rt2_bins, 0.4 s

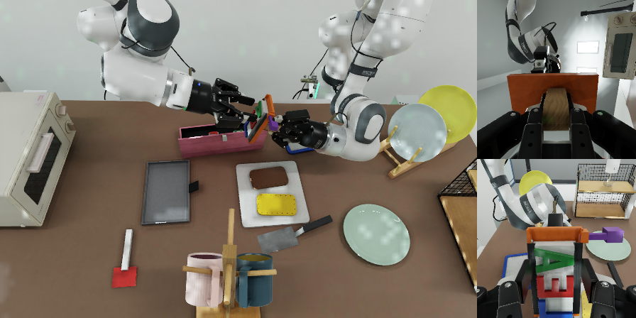R 483 28 313, -7 93 -37, 100 7 -1, 53. L 479 75 261, 6 -92 38, 5 -38 -92, 25. Camera 1059 -28 894, -59 3 -81, 2 100 3

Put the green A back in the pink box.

0 127 133 126 128 127 128 98 128 128 128 128 128 128 254
